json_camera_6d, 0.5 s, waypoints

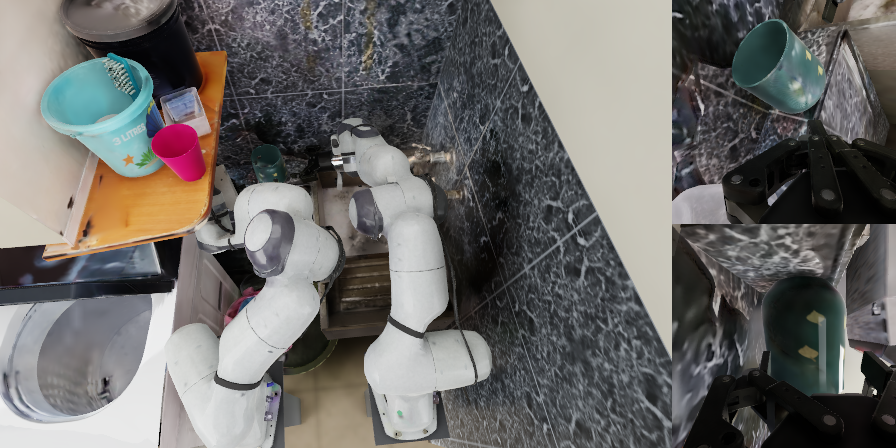R -158 -213 1314, -94 6 33, -11 88 -47, 88. L -323 -126 1224, 37 -33 87, 40 90 17, 1. Camera 1313, -1 -47 -88
{"right": {"position": [-0.158, -0.213, 1.314], "rotation": [0.320, 0.477, 0.819, -0.106, 0.877, -0.469], "gripper": 0.088}, "left": {"position": [-0.323, -0.126, 1.224], "rotation": [0.836, -0.289, -0.467, 0.403, 0.900, 0.166], "gripper": 0.001}}

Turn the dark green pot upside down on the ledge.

{"right": {"position": [-0.174, -0.213, 1.321], "rotation": [0.322, 0.477, 0.818, -0.105, 0.877, -0.469], "gripper": 0.088}, "left": {"position": [-0.342, -0.198, 1.290], "rotation": [0.844, -0.148, -0.515, 0.269, 0.948, 0.169], "gripper": 0.000}}
